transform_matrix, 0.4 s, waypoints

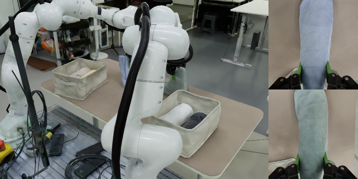R 618 -165 129, 7 -16 -99, 96 -25 10, 46. L 580 153 123, -18 -1 -98, -54 -83 10, 48. Camera -498 -811 732, 67 57 -47, 65 -76 0
right matrix: 0.262 0.963 0.066 0.618 0.956 -0.250 -0.157 -0.165 -0.134 0.105 -0.985 0.129; gripper: 0.046
left matrix: 0.821 -0.543 -0.176 0.580 -0.552 -0.834 -0.006 0.153 -0.143 0.102 -0.984 0.123; gripper: 0.048

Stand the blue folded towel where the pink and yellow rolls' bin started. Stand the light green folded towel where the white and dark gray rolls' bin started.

right matrix: 0.269 0.961 0.065 0.618 0.954 -0.256 -0.157 -0.165 -0.134 0.105 -0.985 0.128; gripper: 0.086
left matrix: 0.821 -0.543 -0.175 0.580 -0.553 -0.833 -0.008 0.153 -0.142 0.103 -0.984 0.122; gripper: 0.086
